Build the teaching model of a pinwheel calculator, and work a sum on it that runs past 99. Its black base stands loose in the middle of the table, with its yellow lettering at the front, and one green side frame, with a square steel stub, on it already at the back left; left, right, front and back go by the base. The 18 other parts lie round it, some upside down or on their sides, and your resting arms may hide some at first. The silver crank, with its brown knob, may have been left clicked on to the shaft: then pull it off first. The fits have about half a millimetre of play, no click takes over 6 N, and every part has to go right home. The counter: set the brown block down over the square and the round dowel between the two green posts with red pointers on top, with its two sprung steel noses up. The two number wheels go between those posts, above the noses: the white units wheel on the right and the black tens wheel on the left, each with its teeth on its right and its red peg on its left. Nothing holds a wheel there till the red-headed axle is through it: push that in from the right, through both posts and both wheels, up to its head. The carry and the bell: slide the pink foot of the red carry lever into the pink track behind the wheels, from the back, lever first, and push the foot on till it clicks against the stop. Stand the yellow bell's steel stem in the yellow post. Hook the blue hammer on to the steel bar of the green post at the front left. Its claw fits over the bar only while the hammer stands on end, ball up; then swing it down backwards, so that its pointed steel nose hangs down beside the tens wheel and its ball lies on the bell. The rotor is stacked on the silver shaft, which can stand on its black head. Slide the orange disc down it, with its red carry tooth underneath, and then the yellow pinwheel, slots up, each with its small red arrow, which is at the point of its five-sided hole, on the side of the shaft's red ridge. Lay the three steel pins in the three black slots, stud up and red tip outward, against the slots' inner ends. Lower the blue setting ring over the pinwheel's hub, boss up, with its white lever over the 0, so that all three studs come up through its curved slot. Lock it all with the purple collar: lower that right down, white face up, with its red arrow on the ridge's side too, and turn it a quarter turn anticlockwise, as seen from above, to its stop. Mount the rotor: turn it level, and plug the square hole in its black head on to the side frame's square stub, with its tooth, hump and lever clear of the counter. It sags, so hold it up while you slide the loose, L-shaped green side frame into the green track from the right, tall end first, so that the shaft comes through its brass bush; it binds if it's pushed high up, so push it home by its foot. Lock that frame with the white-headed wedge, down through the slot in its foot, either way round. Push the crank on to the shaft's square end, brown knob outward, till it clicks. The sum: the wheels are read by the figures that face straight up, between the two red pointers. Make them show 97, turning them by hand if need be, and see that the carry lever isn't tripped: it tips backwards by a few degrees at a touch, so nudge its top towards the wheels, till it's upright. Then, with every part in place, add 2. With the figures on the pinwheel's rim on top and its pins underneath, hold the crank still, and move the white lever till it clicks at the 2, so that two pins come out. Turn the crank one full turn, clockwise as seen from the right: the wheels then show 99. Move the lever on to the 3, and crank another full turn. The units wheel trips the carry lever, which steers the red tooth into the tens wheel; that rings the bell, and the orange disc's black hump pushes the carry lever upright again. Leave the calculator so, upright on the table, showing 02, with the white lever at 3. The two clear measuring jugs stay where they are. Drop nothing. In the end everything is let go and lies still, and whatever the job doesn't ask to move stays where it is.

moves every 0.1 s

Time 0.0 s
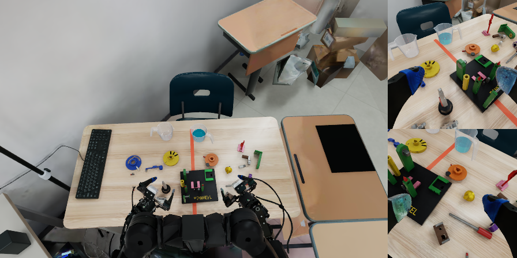C560 R535766331454545576582489556093e566725241 L465755327552525581584503445092e432726233

R503499504496506500500 L495501504495495501500
R507497509492513500500 L488502508490489501500
R507492513492515501500 L484499511489486501500
R509490516492515501500 L482499512489486501500
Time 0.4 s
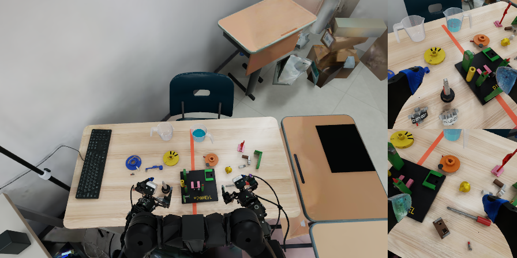C560 R538767334468556576590494542093e564728242 L460757329540540582590497458092e433727234

R511490518492515501500 L480498515490487502500
R511489519492515501500 L479498517490487502500
R511489519492515501500 L477498518491487502500
R511490519492515501500 L476498519491487502500
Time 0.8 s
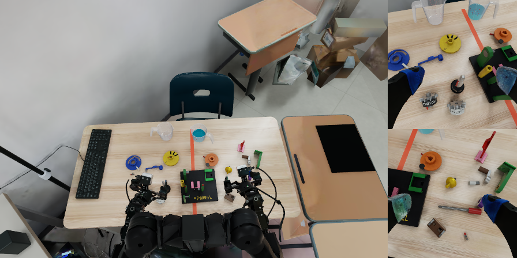C560 R545764341486567573598498520093e563734250 L452759335523555580597494476092e433732240

R510491518492514501500 L476498519490487502500
R510491518492514501500 L477498519490487501500
R509492517491514501500 L478499518490487501500
R509494515492513501500 L480500516491488501500
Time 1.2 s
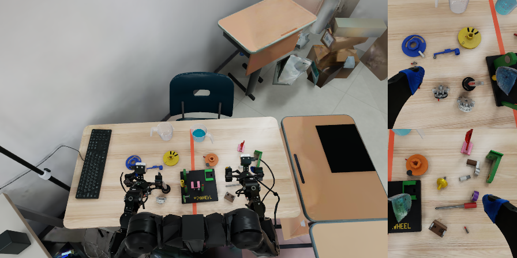C560 R549761347499576565600501499093e562739262 L443759341507568573600494496092e430737251

R505496510495509501500 L487499513494493501500
R504497507495508500500 L489500510494493501500
R504498506494508500500 L488501508494492501500
R504497507496508500500e508496519 L490500509495493501500
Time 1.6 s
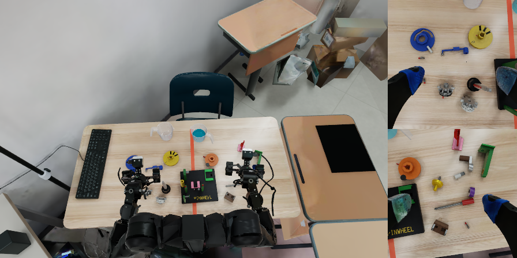C560 R551760350507581559599501486093e562740271 L438759344499574567600495506092e429739260

R503498505497506500500e510494515 L491500507495494501500
R502498503498502500500 L493500506495494501500
R500499502 L492501506495494501500
L493501506494494501500e490494517
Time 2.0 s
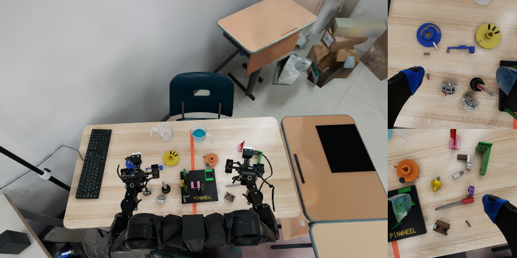C560 R552760351509582557598501483093e564739274 L436759346493579560599497515092e427739266

L492501505494493501500e488492518
L494500504497496501500
Re505496502 L498500502
Re505496502
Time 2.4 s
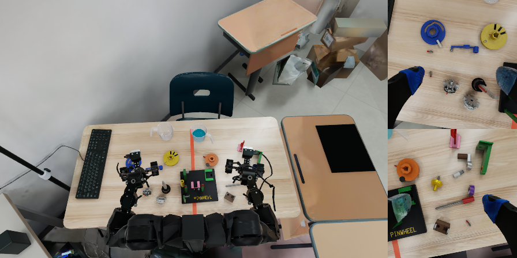C560 R552760351509582556599501483093e565738274 L434759347490581557598499519092e425737270

hold
hold
hold
hold
hold
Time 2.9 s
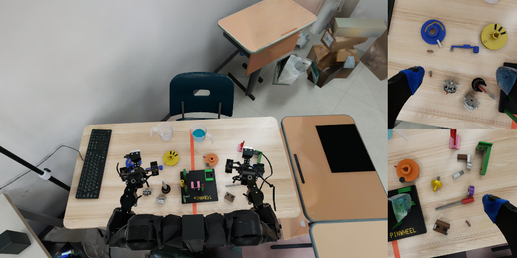C560 R552760351509582556599501483093e565738274 L434759347490582557598499519092e425737270

hold
hold
R491501498501492500460 L497500496502507500500
R481503497501484501460 L495500492505514500500
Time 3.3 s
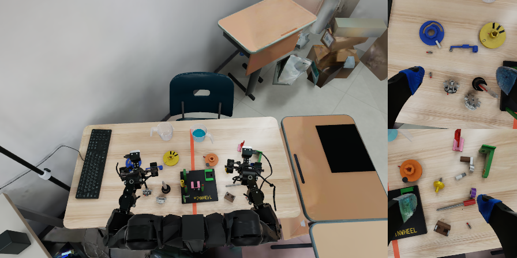C560 R549760352504581558599502490069e566738274 L434760347494581559599498513092e424736267

R472505494501478501460 L489501487506515500500
R466506492502476501469 L489501484506515500500
R455508489502473502481e506495495 L487501481506515500500
R447509487502470502493e505497500 L488501480506516500500
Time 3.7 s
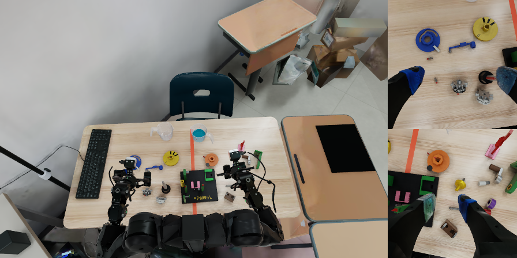C560 R534762349481579558597504526029e567737272 L431759341510574566599497488092e422732254

R444509486502470501500 L486502481506515500500
R443508486502472502500 L486503482505515499500
R442507488503473503500 L488503484505515499500
R443510488502474502500 L489502486506514500500
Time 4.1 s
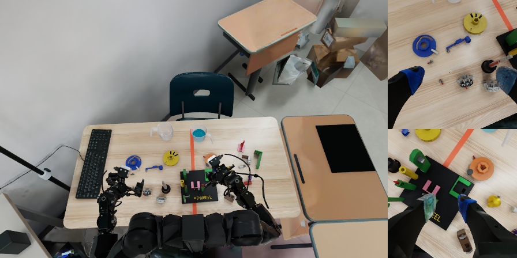C560 R513766343460577549581505558028e565738274 L427760336525569568594499467092e422728247

R443511489502474502500 L493501491503508500500e491483492
R443511489502474502500 L496501497e488483496
R445512489502475502500
R445512489502474502500 L501501498
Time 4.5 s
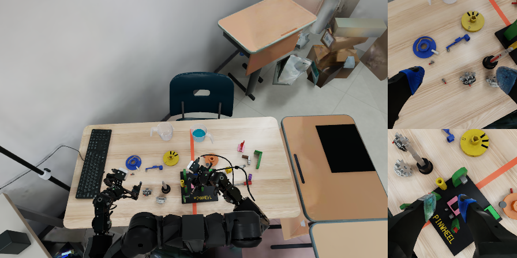C560 R488771338441574531550505586028e556741284 L425760334529567568592500460092e418722245

R451513491502476501500
R457513492502478501500 Le493489499
R463513493502480501500 Le491486499
R465513494502481501500 L500501499
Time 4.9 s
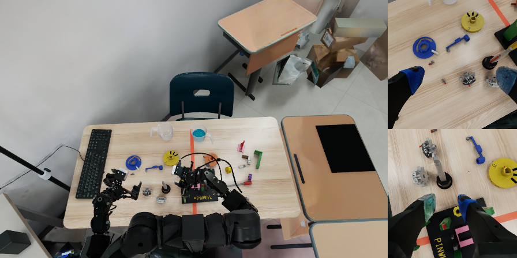C560 R470776335432572513521502598028e547741293 L425760334530567568592500460092e417720245

R469515495501483500500 L501501499
R472517495501485500500e483489526
R485511497500492500500e493491519
R497505500 Le495491500
